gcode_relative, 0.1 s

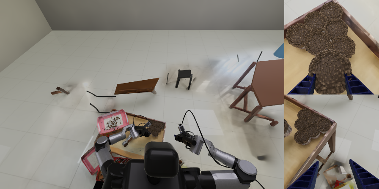R 370 -255 222, 60 25 -76, 38 -93 -1, 61. L 434 7 105, 34 -54 -77, -79 -61 7, 50. Camera -45 49 1302, 63 3 -77, 3 -100 -1

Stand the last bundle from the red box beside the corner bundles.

T2 G91 G1 X4.3 Y-1.7 Z2.5 A0.3 B-0.9 C-0.6 S7.1
